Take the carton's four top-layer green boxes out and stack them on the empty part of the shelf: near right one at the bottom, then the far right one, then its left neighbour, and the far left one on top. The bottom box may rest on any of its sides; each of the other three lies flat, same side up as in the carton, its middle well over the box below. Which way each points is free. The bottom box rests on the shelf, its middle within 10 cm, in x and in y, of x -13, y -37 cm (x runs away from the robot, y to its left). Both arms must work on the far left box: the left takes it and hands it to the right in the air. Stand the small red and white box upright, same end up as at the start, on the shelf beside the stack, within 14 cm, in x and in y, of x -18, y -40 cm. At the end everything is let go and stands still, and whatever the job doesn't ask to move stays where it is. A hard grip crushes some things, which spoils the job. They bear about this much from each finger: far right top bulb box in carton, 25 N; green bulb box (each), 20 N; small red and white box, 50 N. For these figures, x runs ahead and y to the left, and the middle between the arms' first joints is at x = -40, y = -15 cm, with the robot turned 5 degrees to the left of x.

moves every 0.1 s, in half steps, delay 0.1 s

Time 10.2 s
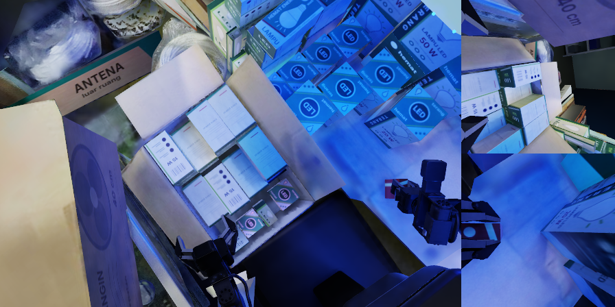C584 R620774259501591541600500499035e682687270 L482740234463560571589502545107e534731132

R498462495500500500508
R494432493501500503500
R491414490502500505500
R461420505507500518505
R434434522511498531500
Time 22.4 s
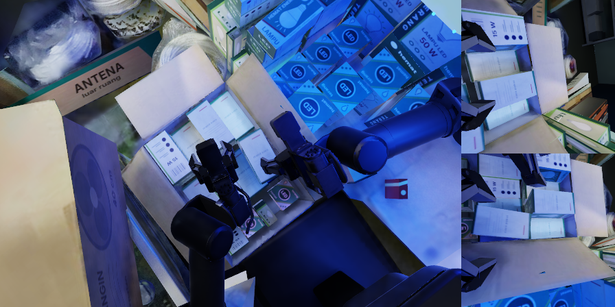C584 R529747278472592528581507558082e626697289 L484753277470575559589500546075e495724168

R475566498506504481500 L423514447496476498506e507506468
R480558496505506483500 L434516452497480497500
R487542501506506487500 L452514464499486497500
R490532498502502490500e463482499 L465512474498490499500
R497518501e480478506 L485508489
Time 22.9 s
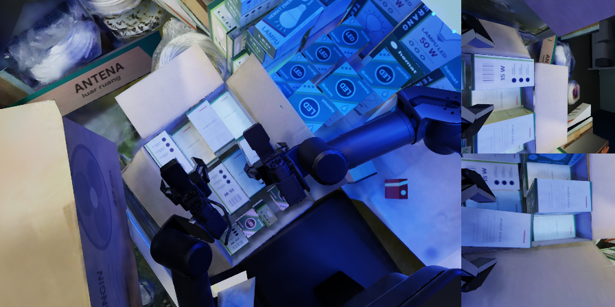C584 R523761276487594532583493555082e611698286 L467755265461576552580500560083e495724160

R499502506 L493504495
R500500504
R501500503
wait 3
R496514505500508500500
R491530507500516500500
R495538502500510500500
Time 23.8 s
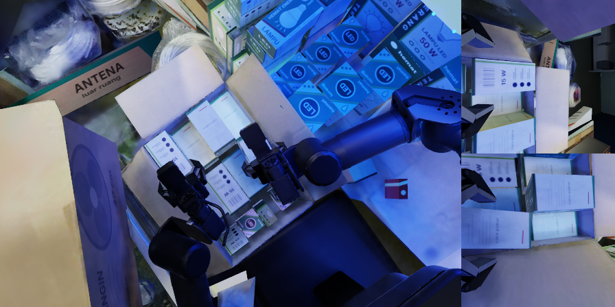C584 R522763277489594533585491553082e608696287 L466756264461577551579500561083e495724159

R501538498e487494499
R503530499e487484505
R501518503
R498516499498500504500
R496518498497502507500
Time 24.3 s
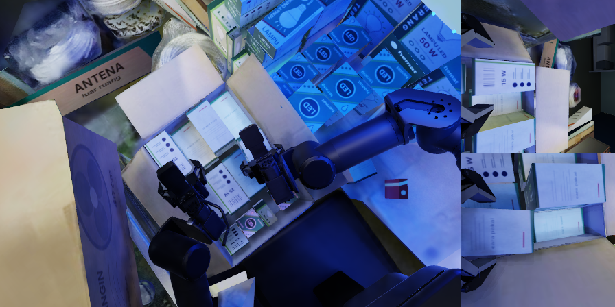C584 R521771277489594534587492549082e605696286 L466756264461577551579500561083e495724159

R498520499494502508495e507496505
R499520497493500510495e509492508
R501510503498500506490
R503504503500500500490
R501500503500500500490
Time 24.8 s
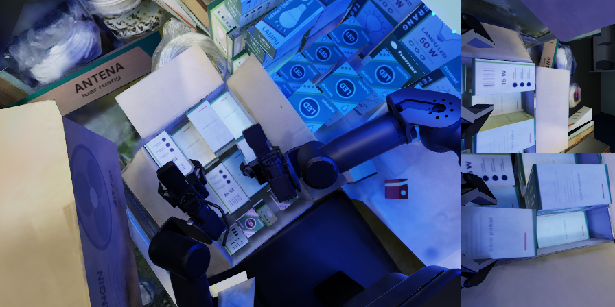C584 R520775276483594530587500549074e607696286 L466756264461577551579500561083e495724159

R502500501500500500490
R502500501500500500493
R502500501500500500495
hold
hold
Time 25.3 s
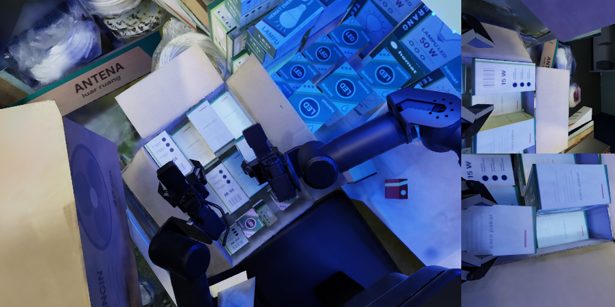C584 R520775276483594530587500549066e607695287 L466756264461577551579500561083e495724159

R500482500500500500505
R498462499
R492428494500498509500
R491406490502496516500
R499402478504492532500
R505404467503490547500
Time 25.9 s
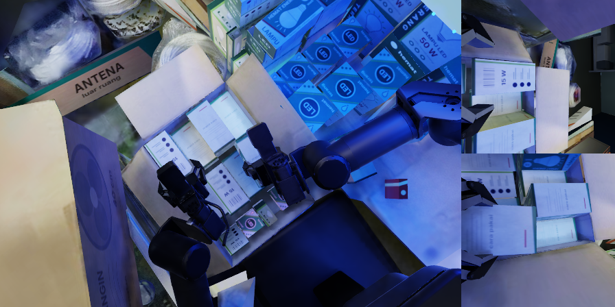C584 R520760274475592530586507551065e612692290 L466756264461577551579500561083e495724159

R523408466502492551500e593494516
R530406471503496554500e600500506
R548406495506508553500
R565412511505518548500
R576420535506528542500
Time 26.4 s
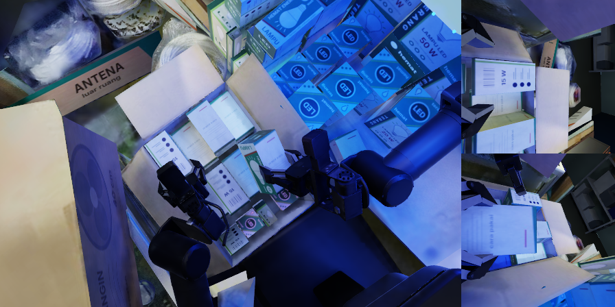C584 R527734272435567537573543553065e636691292 L466756264461577551579500561083e495724159

R581426548508534536500
R587430562512538532500
R589432567513540530500e572514466
R595444563515540522500e565512465
R598454556514540513500
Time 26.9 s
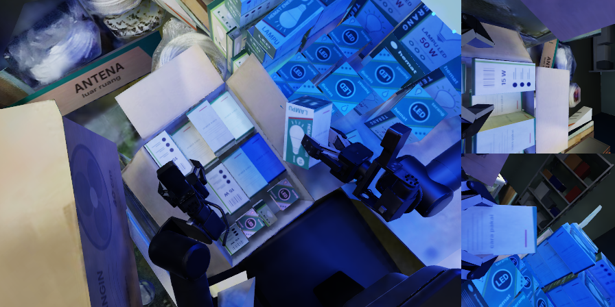C584 R548713287434538565571561536065e657692286 L466756264461577551579500561083e495724159

R587478531512528498500
R575496513510518487500
R563514497508510477500e545490476
R549522487505504474500e542494473
R546528480501502472500
